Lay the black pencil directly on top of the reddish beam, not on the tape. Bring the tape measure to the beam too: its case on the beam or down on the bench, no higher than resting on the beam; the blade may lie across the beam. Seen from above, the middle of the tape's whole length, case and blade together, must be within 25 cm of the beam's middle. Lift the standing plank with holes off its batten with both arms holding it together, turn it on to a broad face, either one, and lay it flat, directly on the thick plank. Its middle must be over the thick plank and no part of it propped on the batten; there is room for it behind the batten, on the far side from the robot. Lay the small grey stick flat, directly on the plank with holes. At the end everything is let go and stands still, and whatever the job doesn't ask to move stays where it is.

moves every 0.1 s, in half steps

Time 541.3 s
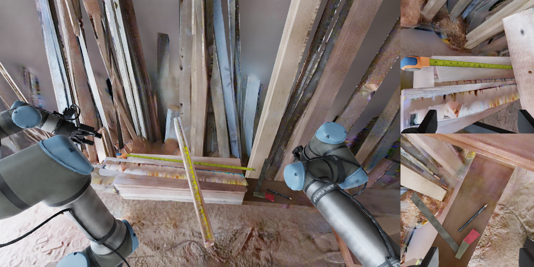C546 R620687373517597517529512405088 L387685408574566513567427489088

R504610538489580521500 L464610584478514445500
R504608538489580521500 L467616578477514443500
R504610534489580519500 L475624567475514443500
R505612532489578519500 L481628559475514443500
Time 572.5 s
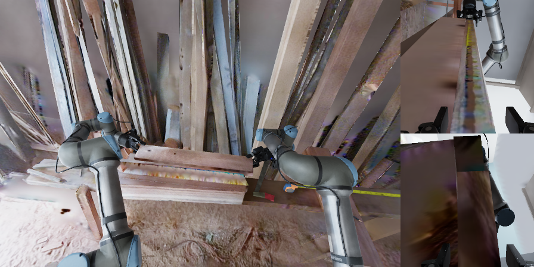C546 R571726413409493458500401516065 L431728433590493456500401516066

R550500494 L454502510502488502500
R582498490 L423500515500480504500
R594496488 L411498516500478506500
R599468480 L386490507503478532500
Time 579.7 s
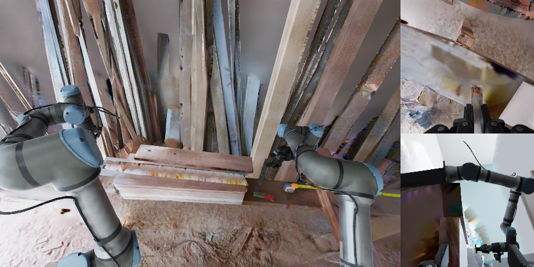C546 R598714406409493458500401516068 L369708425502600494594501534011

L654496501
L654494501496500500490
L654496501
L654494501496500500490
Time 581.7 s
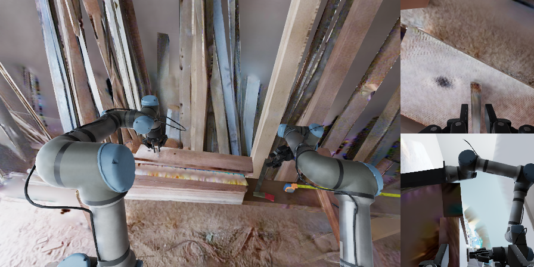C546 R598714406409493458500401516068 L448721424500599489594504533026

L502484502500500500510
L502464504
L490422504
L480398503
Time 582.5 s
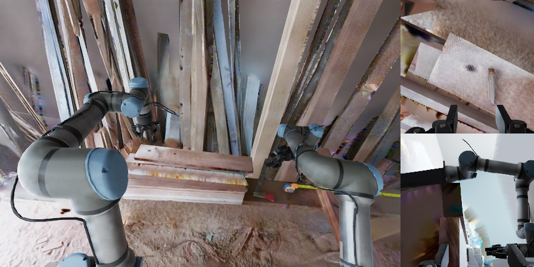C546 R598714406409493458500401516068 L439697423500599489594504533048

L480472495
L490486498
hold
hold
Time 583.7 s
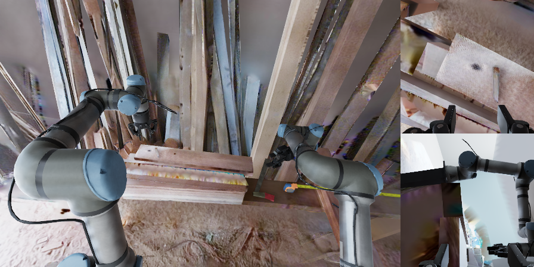C546 R598714406409493458500401516068 L438694423500599489594504533050

hold
hold
hold
hold
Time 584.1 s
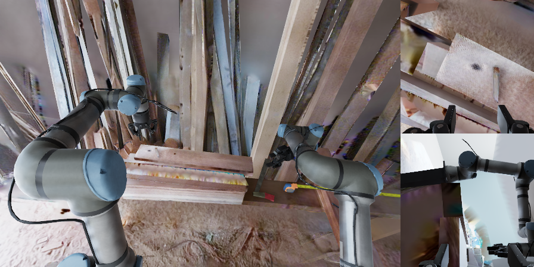C546 R598714406409493458500401516068 L438694423500599489594504533050

done
